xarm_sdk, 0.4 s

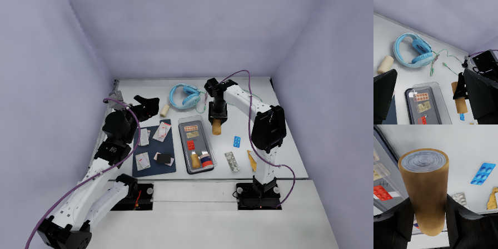R 333 -124 108, 10 -5 -99, -8 -100 5, 43. L 304 200 320, 98 -17 -1, -13 -77 62, 96. Camera -114 37 846, 51 0 -86, 0 -100 0
right.set_servo_cartesian([333.4, -123.8, 108.1, 177.3, -6.0, -4.2])
right.set_gripper_position(377)
left.set_servo_cartesian([303.9, 199.8, 320.4, 90.6, -51.5, 79.5])
left.set_gripper_position(850)

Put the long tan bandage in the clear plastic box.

right.set_servo_cartesian([293.3, -84.8, 123.2, 172.7, -7.5, 3.6])
right.set_gripper_position(260)
left.set_servo_cartesian([303.9, 199.7, 320.7, 90.6, -51.5, 79.6])
